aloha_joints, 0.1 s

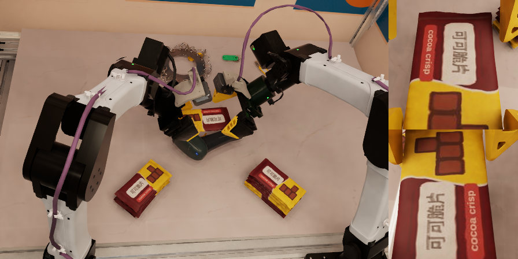R joints 25 111 89 -51 -43 -63, 339 -30 146, -9 70 -70, 100 9 -4, 92. L joints -24 98 71 -34 40 48, 323 46 150, 7 -74 -67, -99 -12 2, 65. Camera -239 205 887, 58 -18 -80, -10 -98 14
[-0.415, 1.714, 1.239, -0.593, 0.704, 0.844, 0.70, 0.432, 1.931, 1.558, -0.896, -0.742, -1.105, 0.99]

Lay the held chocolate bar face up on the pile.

[-0.415, 1.714, 1.239, -0.593, 0.704, 0.844, 0.25, 0.449, 1.907, 1.527, -0.864, -0.763, -1.097, 1.00]
